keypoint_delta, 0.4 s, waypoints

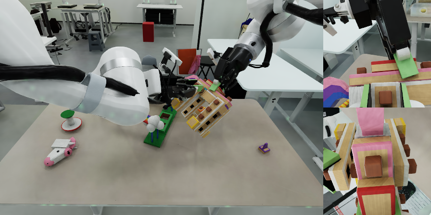R 195 317 504, -57 64 -51, 59 75 28, 32. L 125 302 510, 91 16 39, 39 3 -92, 31. Camera 584, 1 61 79, 100 -2 0

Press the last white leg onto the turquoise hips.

R500500500518524508481477491 L506507503487498528512500470
